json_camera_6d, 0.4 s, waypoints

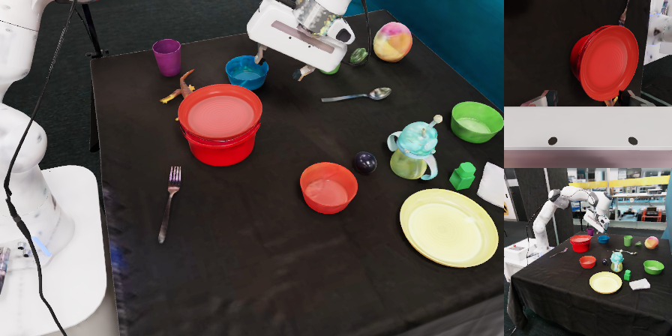R 57 -207 865, -49 64 59, -86 -24 -44, 79. Camera 704, 0 -68 -73
{"arm": {"position": [0.057, -0.207, 0.865], "rotation": [0.140, 0.728, -0.671, -0.863, -0.242, -0.443], "gripper": 0.079}}

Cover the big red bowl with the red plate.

{"arm": {"position": [0.058, -0.206, 0.865], "rotation": [0.139, 0.726, -0.674, -0.861, -0.248, -0.444], "gripper": 0.080}}
